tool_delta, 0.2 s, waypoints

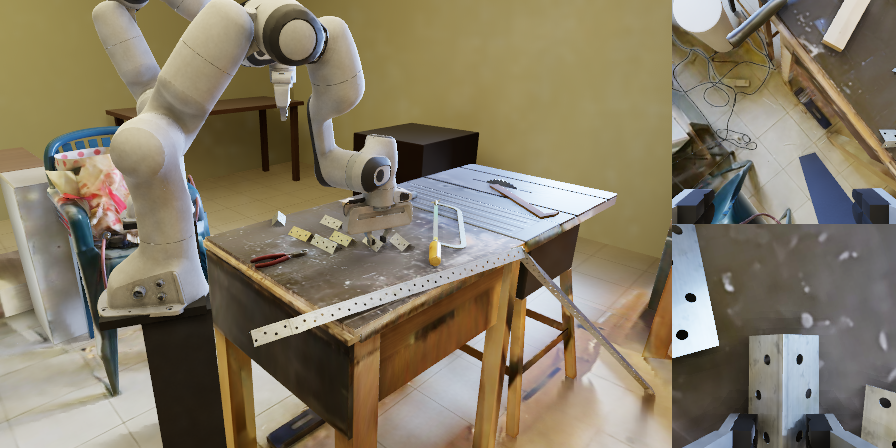R 112 501 1181, 0 100 0, 90 0 43, 26. L -180 231 1650, 0 100 0, 5 0 -100, 77. Camera 521, 0 36 93, 100 0 0

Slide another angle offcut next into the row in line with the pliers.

R500501517500501500502 L500500500500500500501
